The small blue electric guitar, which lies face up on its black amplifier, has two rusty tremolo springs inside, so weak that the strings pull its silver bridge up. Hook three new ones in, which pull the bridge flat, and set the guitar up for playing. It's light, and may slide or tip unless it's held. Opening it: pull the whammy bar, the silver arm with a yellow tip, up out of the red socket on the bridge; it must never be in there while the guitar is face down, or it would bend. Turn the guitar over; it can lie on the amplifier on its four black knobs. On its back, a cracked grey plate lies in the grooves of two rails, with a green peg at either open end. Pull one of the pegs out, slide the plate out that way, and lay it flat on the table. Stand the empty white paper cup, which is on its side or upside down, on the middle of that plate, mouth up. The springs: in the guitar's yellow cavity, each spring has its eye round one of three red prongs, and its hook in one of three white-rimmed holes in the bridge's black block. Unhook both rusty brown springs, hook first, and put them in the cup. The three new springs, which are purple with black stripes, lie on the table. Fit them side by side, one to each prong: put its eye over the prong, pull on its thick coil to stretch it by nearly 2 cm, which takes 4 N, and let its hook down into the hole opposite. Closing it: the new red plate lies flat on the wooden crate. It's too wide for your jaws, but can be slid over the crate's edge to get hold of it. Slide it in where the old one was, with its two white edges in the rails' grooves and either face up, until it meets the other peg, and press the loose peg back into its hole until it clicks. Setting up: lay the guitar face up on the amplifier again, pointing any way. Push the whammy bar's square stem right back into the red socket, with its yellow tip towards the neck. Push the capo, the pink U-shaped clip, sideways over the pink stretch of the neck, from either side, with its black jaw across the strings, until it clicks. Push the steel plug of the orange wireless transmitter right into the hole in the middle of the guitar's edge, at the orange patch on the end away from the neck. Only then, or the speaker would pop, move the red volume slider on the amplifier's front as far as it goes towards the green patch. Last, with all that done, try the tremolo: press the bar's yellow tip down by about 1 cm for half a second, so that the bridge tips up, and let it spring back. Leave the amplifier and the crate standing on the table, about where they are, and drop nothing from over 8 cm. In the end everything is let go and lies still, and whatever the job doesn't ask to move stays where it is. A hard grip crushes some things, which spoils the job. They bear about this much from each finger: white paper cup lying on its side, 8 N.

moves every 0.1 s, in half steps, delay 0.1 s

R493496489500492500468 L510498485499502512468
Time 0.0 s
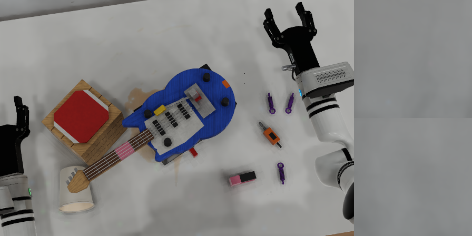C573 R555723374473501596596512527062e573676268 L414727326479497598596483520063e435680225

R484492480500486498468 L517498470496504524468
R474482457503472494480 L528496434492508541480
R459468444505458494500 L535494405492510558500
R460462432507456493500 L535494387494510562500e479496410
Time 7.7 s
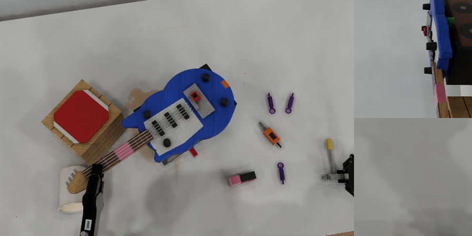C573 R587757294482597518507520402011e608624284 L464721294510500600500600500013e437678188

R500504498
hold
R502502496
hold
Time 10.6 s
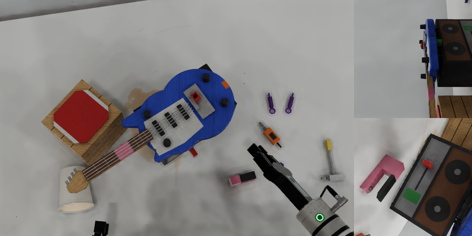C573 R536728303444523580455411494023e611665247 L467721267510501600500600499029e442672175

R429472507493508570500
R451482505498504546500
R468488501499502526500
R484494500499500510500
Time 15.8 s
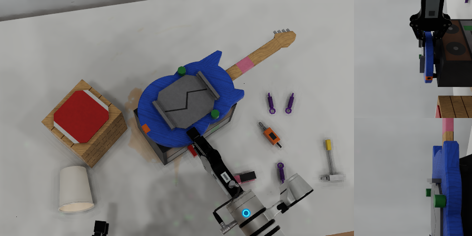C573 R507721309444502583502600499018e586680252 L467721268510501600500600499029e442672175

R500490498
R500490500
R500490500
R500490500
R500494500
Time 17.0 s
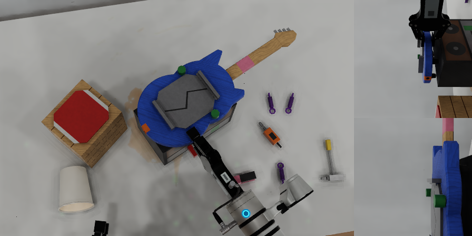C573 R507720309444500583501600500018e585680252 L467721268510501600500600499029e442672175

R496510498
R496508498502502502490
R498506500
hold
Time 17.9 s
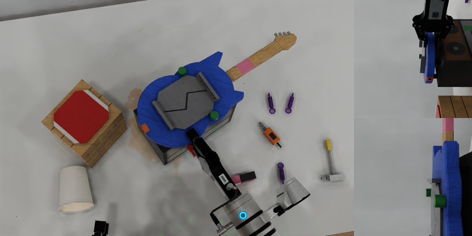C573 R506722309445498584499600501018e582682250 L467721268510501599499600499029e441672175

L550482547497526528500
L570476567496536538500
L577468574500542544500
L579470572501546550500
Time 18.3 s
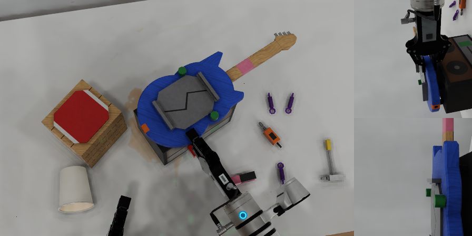C573 R506722309445498584499600501018e582682250 L479717280529507596477597500025e433670176

L578470568505546555500
L576470566509546557500
L572472563510548559500
L568472563512548561500
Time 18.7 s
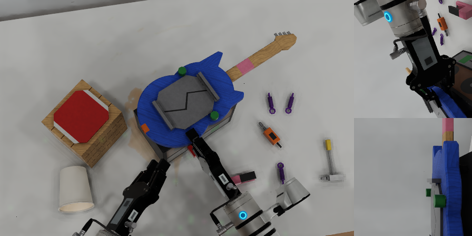C573 R506722309445498584499600501018e582682250 L495711294553521583443581516025e422670188

L565478559514546566500
L563480556512546567500
L555484550508544567500
L550484545508544565500
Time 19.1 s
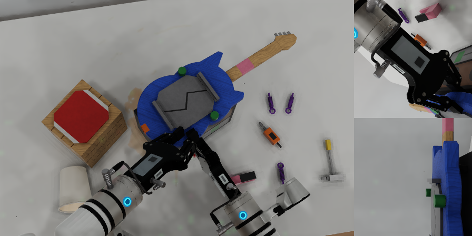C573 R506722309445498584499600501018e582682250 L507708306561544565422546542025e414667217

L544490538502544564500e517374723
L537492538498542564500e550340706
L529496535496542560500
L527498531491542555500
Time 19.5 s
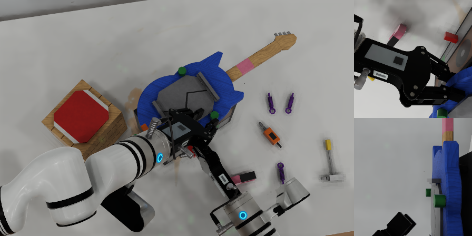C573 R506722309445498584499600501018e582682250 L514709313552572546426513565025e419646257

L520500522486536545500
L521498514487530533500
L514506503488518521500
L510502497491510511500e543482512
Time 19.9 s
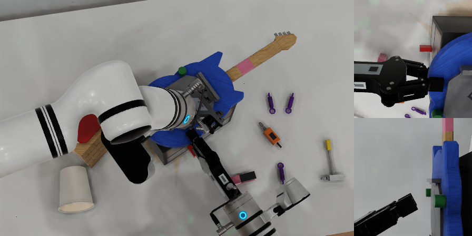C573 R506722309445499584499600501018e582682250 L517710317537589527442499582025e437626272

L504502496495504506500
hold
hold
hold
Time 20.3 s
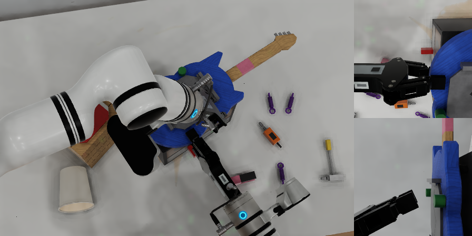C573 R506722309445499584499600501018e582682250 L518711316535591524445499583025e442625274

hold
L500510500
L500522500
L500528500
L500532500502498500500
L500524500
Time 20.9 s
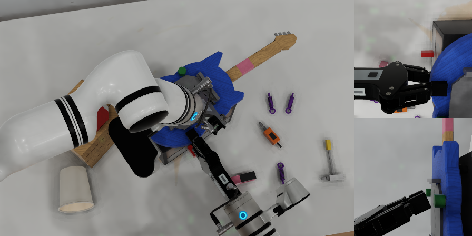C573 R506722309445499584499600501018e582682250 L518715317534591524444499583025e442626274

L502514496
L502506500
hold
hold
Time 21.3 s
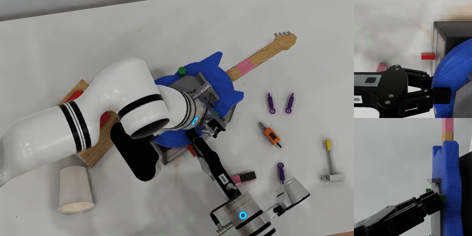C573 R506722309445499584499600501018e582682250 L518718316534591525444498583025e442628274

hold
L500500500500500500475
L500500500500500500475
L500500500500500500488
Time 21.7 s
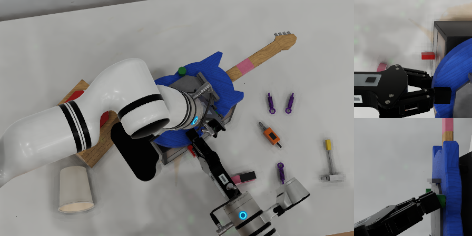C573 R506722309445499584499600501018e582682250 L518718316534591525444499583014e442628274

L500500500500500500488
L500500500500500500488
L500494500
L500488500
L498476500
L498466500
L491464491493482493490
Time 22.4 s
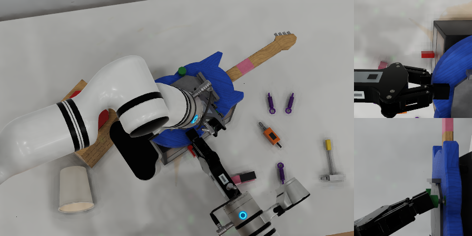C573 R506722309445499584499600501018e582682250 L518715316534591524444499583014e441627273

L483462484485464487490
L465464470472438475490
L454466461463416468490
L446474457459412468490
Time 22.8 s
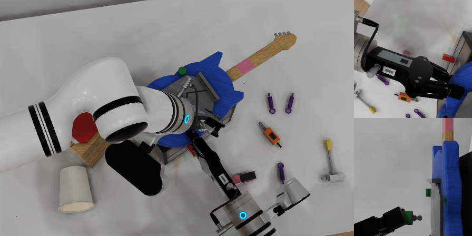C573 R506722309445499584499600501018e582682250 L514707310538590523419520556014e433624271

L448478455459412466490
L451500451455414467490
L455518447453416467490e430514451
L470542441451418469490e444530452
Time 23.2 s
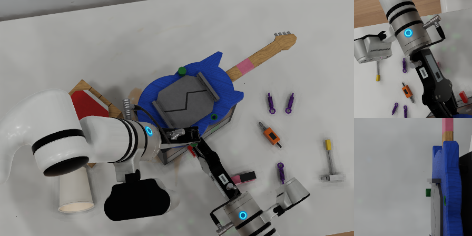C573 R506722309445499584499600501018e582682250 L505705300546586521415550484014e417627263

L480558440453422471490
L498578441452426473490
L512592443452430473490
L526600456452434473490
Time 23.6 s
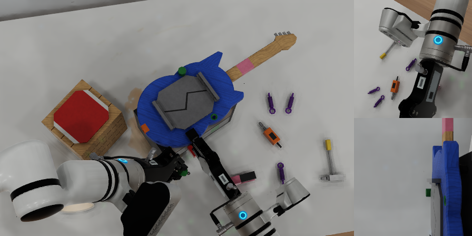C573 R506722309445499584499600501018e582682250 L502719289552583520453547425014e410639253

L531606471452438473490
L535606489452442475490
L536606501450446477490e550566487
L533588509460458480490e548546501
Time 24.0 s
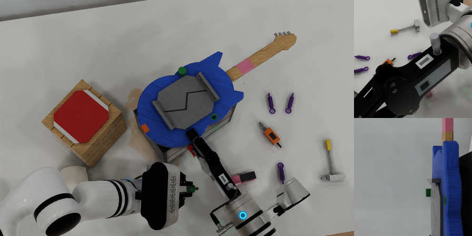C573 R506722309445499584499600501018e582682250 L506741285558580516500520402014e414658244

L527570513469468485490
L520550506481480490490
L512536499492492495490
L508522499
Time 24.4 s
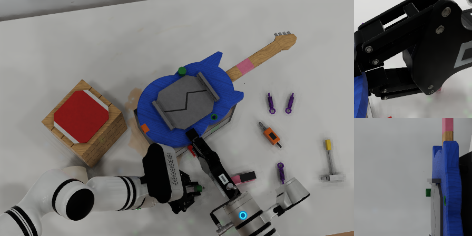C573 R506722309445499584499600501018e582682250 L510755287561578513520501402014e422666244

L504512500
L504504502
hold
hold
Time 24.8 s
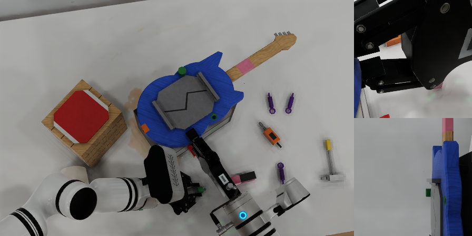C573 R506722309445499584499600501018e582682250 L511758287562578513520500402014e424667243

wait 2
R500500500500500500517 L500498500500500500514
R500500500500500500517 L500498500500500500512
R500498500500500498514 L500500500500500500509
R502494502
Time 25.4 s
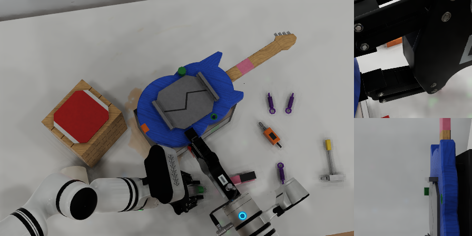C573 R506723308445500584499600500031e582682250 L511758287562577513520500402024e424667243

R502494502
R502496502
R502496502
R511496491 L500484500
R518496478 L500468500
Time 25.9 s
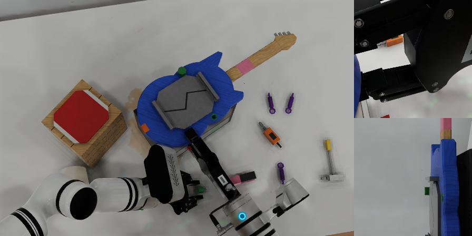C573 R506723308445500583500600500033e583682250 L511757287562577513521500402024e424667243

R534496463 L498438500504496504500
R546494456 L498414500505492509500
R560488464500500500500 L497390510511496509500
R567482474 L490384515509492511500
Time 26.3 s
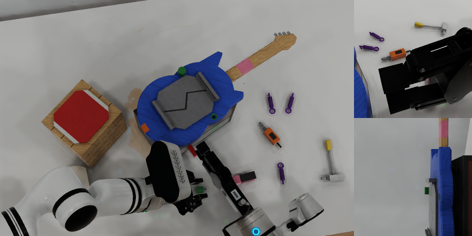C573 R512722301444499583500600501033e587681247 L512742286559579517527500404024e418660246

R553484487 L486384525507490511500
R535490491500500500500 L483386534505492511500e493430552
R515494495 L476402562503490510500e500418560
R508496499 L474414586503488510500
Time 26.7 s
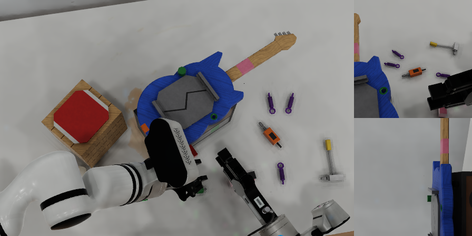C573 R521720298444500583500600500033e594678247 L510718292553581523535504406024e416650253

R502496498 L467452609501482510500
R502496498 L466480619501482510500
L464498623499482508500
L470502620497482506500
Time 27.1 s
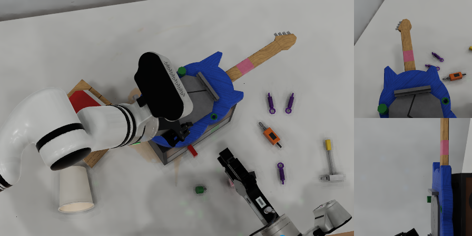C573 R521719298444500583500600500033e594678247 L502710316544585530546508411024e420639262

L476514600498484504500
L484520583500488502500
L493518552498492502500e534492517
L501512528e525492512
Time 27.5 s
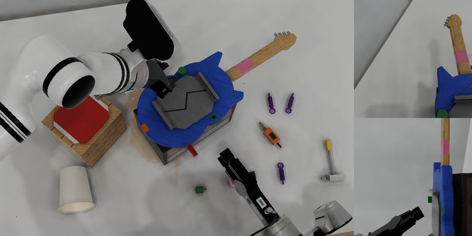C573 R522719298444499583500600500033e594678247 L496713336537586534555509417024e429638267

L507502513
L504502502
L506500499
hold
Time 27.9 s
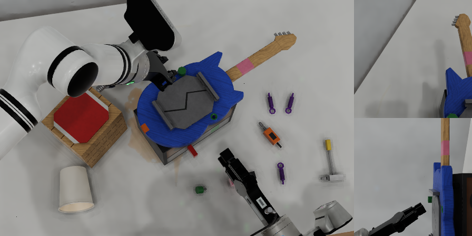C573 R522719298444499583499600500033e594678247 L496714338537587534555509417024e431637269

hold
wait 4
R497500506500500500483 L500508500
R493500509500500500483 L498516500
R488500517500500500489 L496522498
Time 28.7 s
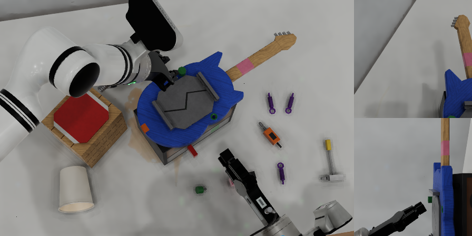C573 R521719298444499583500600500023e594678247 L497715338538586534555509417024e432637269

R486498519 L496522498502498500500
R484496521 L500516496
R482498520 L501510494
R484498517 L503506492
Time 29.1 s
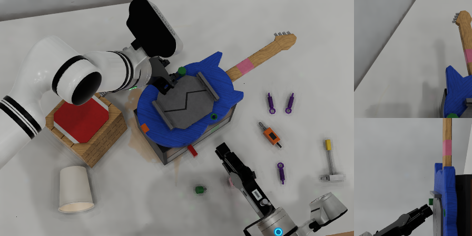C573 R520719302444500583500600500017e593678249 L497718338537586535556509417024e431639268

R487498513498500500500 L503504490
R491498507 L508504483
R496498504 L510504475
L513504473
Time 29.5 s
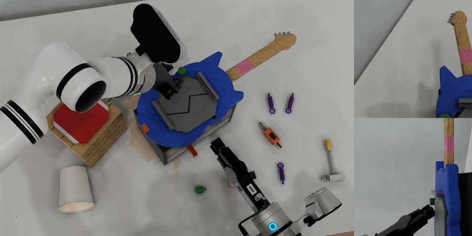C573 R518719303444500583500600499017e593677250 L499718335538586535556509418024e431640268

L512504475
L512504475
L513502473
L513502473
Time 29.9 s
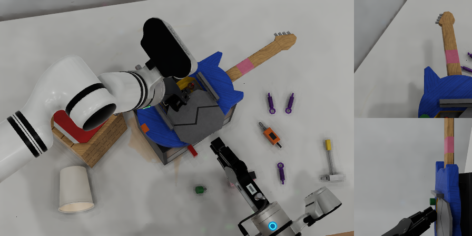C573 R517719303444500583500600499017e593677251 L503718330538586535556509418024e430640267

L511502473
L508504477
L508504479
L506504484
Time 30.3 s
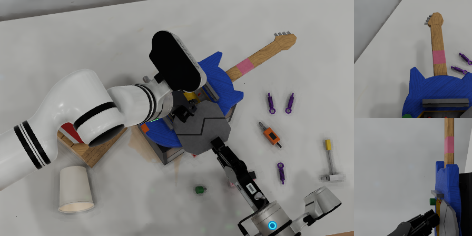C573 R517719304444500583500600499017e593677251 L506718325538586535556509418024e430641267

L503504488
L499504494
L498504496
L498504498
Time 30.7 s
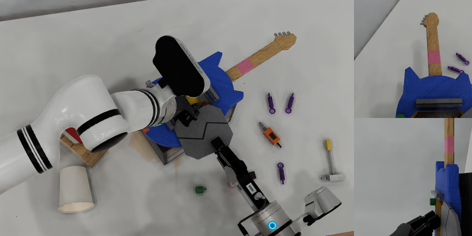C573 R517719304444500583500600499017e593677251 L507718324538586535556509417024e430641267

L496504498
L496502498
hold
hold
hold
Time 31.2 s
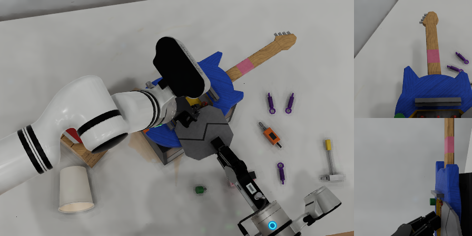C573 R517719304444500583500600499017e593677251 L507719323537586535556509417024e430641267

hold
hold
hold
hold
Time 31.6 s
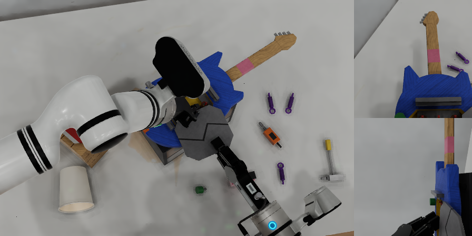C573 R517719304444500583500600499017e593677251 L506719323537586535556509417024e430641267

R500500500500500500483
R500500500500500500483
R500500500500500500494
hold
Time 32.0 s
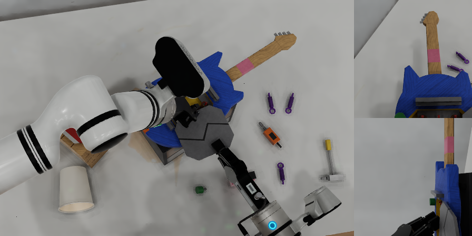C573 R517719304444500583500600499004e593677251 L506719323537586535556509417024e430641267

hold
hold
R505500494 L498490502
R507502489 L495478506
R519500472 L497452510
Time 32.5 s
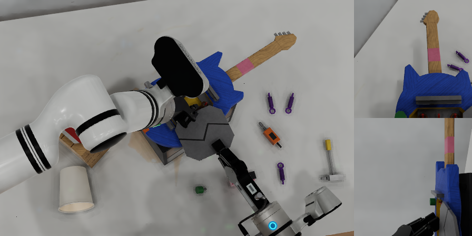C573 R518719303444500583500600500004e593677250 L506718323537586535556509418024e429640267

R528496459 L499436508
R531506431496490496497 L499434506
R529516406491482491497 L500438504
R495538423485474485497 L502456504
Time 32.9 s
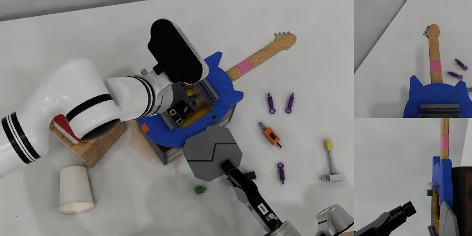C573 R522719291439503580502600498004e596676248 L505706324537586534556509418024e428634268

R459552446484466482497 L502472502
R429556467484460482497 L502488500
R416558480484460482497 L502492502
R411556483483458484497 L502496500
